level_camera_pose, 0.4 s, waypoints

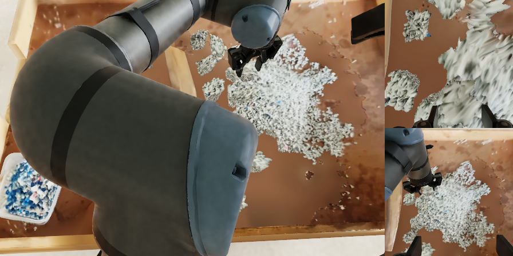R 292 334 333, -3 87 49, 100 -1 8, 88. L 173 663 524, -1 100 -1, 93 1 37, 55. Camera 767, 3 89 46, 100 -3 0
R573584333497587549600499508088 L543666381499600499593501537055

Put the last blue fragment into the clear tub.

L517656383499600500599501511055
